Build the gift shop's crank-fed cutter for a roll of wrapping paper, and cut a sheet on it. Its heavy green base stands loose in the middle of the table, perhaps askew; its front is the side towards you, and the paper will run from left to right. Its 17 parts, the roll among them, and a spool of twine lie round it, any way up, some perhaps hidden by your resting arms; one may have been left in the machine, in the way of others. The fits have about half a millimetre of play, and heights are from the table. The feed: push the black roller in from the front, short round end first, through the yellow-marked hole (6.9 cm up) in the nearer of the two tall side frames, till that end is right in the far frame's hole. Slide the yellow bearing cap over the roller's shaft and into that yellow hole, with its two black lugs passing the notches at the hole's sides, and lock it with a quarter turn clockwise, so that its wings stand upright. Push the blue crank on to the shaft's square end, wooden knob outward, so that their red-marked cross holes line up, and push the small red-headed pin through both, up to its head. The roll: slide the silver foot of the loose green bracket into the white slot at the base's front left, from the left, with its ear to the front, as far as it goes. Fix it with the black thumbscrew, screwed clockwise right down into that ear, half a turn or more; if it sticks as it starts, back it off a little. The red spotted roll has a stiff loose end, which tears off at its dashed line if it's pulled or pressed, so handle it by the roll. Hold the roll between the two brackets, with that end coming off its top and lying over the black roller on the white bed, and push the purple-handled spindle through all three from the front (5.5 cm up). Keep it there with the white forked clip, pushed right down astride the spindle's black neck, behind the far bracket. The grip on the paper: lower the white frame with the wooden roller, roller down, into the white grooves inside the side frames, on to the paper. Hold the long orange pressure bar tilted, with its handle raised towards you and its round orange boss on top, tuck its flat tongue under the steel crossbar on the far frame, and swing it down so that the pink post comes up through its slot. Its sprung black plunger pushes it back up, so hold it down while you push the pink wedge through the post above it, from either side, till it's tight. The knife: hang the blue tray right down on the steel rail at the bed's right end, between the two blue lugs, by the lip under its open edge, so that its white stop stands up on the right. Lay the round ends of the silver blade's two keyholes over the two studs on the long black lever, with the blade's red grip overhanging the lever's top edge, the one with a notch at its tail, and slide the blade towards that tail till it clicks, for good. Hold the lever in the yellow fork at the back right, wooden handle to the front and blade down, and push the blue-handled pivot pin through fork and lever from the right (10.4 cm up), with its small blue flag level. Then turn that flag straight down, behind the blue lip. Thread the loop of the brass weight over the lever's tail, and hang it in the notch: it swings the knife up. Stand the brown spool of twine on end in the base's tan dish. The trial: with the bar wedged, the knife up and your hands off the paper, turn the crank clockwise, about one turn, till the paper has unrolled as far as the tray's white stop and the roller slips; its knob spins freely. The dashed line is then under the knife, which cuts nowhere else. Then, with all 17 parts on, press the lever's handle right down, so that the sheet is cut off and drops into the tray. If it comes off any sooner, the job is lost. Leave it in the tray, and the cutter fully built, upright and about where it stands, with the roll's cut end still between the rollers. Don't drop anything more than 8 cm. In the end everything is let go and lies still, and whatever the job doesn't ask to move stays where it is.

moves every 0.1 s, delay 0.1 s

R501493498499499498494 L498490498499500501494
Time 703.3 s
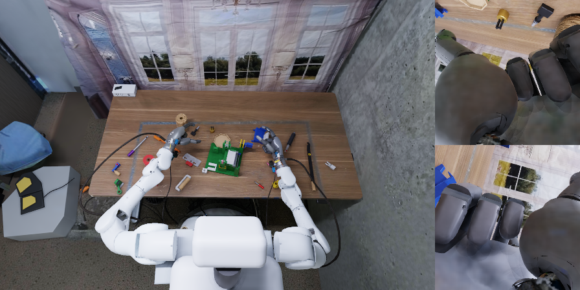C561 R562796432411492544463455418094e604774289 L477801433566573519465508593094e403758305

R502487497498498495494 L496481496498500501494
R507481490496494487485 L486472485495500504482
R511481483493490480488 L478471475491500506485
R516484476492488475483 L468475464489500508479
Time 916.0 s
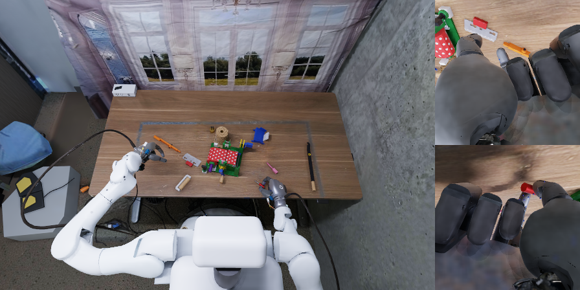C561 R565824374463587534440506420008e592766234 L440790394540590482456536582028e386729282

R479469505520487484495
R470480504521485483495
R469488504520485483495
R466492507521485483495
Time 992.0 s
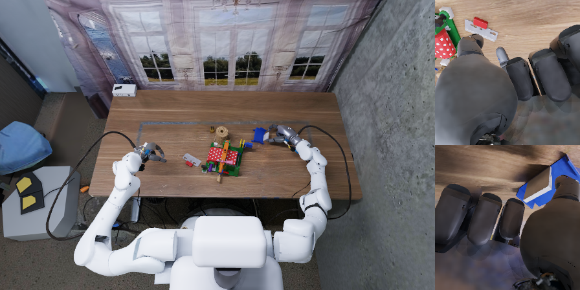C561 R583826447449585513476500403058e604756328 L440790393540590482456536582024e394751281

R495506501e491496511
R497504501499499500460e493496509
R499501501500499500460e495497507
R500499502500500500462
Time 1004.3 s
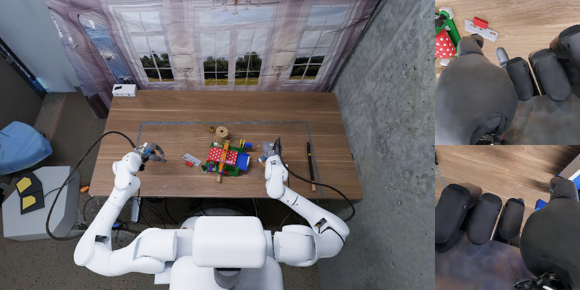C561 R566793399502600505446505416046e617761300 L440790393540590482456536582025e394751281

R567507483505528505500
R569513484504528505494e495513464
R569516486504528504494e481526460
R569522484504528505495
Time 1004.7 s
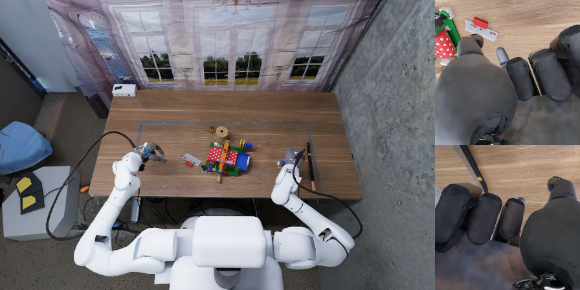C561 R593795393499599513418507443040e618763289 L440790393540590482456536582025e394751281

R569524484504528505500
R568528486504528505500e459530475
R566531488505528505500e453530485
R557537491504526505500
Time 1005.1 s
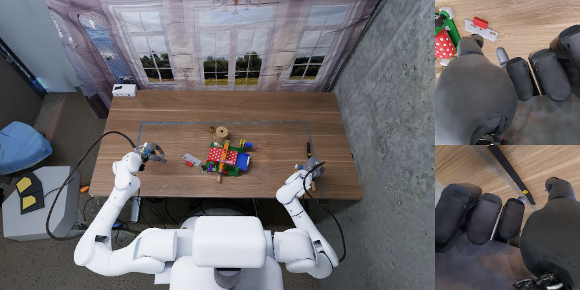C561 R623805388500598522402504482036e603775278 L440790393540590482456536582025e394751281

R549539494504524505500
R530534500503515503500e458517508
R516528503501507502500e461513505
R505516503
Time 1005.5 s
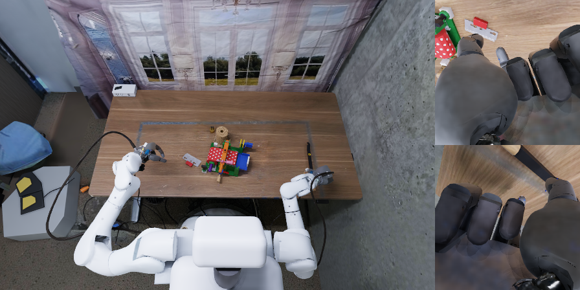C561 R636818387502597525400501503036e590782279 L440790393540590482456536582025e394751281

R503505501
R502498501
hold
hold
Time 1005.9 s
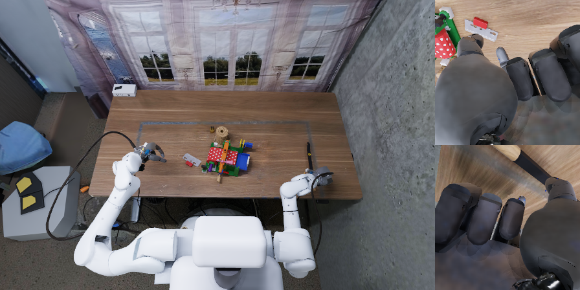C561 R637821387501597525400500505036e584783279 L440790393540590482456536582025e394751281

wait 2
R500504502
R500509503
R499516505e474505503
R500517505e469506504
R499516503
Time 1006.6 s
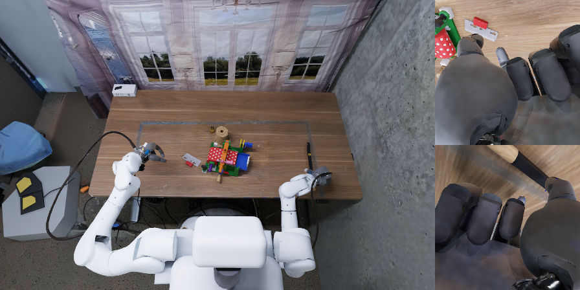C561 R637824389502597525400501504036e580784280 L440790393540590482456536582025e394751281

R501512502
R501510503
R500509502e485501503
R500508502e484501503
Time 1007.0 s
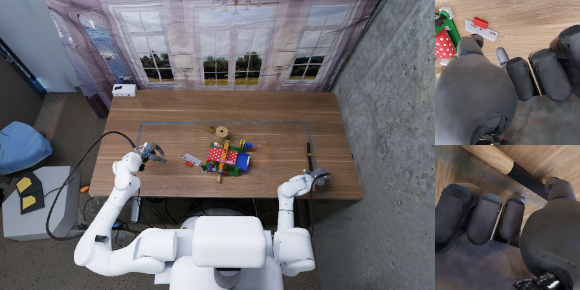C561 R637829390501597525400500505036e575785282 L440790393540590482456536582025e394751281

R500506501
R501505501
R500506502
R499507502
